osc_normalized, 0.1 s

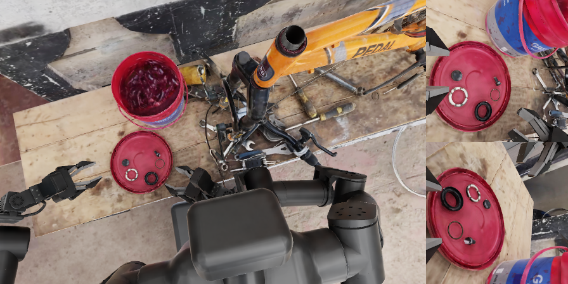R 226 138 51, 49 75 -44, 75 -62 -23, 55. L 283 360 124, 29 -66 -69, -95 -24 -17, 37. Camera 165 24 969, 16 -3 -99, -19 -98 0

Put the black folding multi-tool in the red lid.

[-0.105, -0.102, 0.032, 0.041, 0.079, 0.091, -0.04, 0.000, 0.000, 0.000, 0.000, 0.000, 0.000, 0.27]
